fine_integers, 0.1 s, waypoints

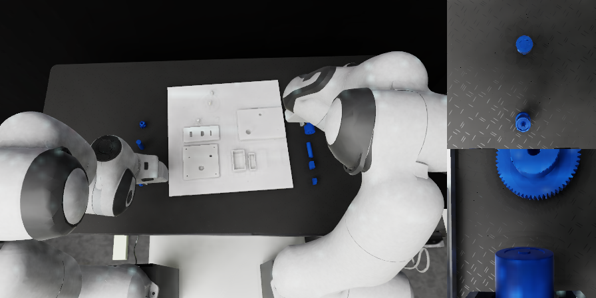R 469 -320 48, -1 21 -98, 3 -98 -21, 32. L 298 221 59, -1 1 -100, 3 -100 -1, 33. Camera 15 -39 1057, 35 0 -94, -4 -100 -1
46918,-31988,4804,-29312,-449,46,3163,29774,22088,5895,-31361,-466,89,3340

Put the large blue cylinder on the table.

46885,-31954,4790,-29326,-307,37,0,29775,22088,5896,-31388,-271,58,3323
